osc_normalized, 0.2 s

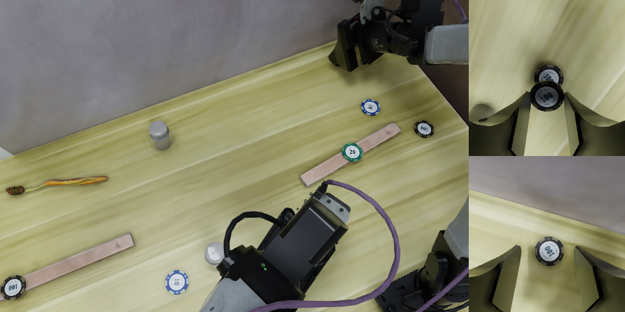R 486 -368 42, 79 24 -56, 28 -96 -2, 62. L 129 -42 49, 23 -43 -87, -88 -47 0, 39. Camera 56 80 702, 40 -18 -90, -41 -91 0

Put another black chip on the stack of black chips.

[-0.004, -0.020, -0.037, 0.000, 0.000, 0.000, -0.42, 0.006, -0.037, -0.026, 0.000, 0.000, 0.000, 0.39]
